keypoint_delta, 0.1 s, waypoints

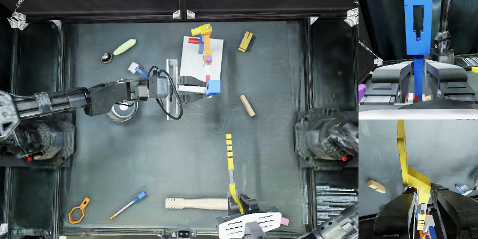R 128 674 -148, -20 88 43, -98 -17 -12, 12. L 60 618 123, 100 -2 -1, -1 9 -100, 11. Camera 855, -2 100 8, 100 2 0

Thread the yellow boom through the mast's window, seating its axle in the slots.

R457458514504496504527502509 L497499498500499514499501491
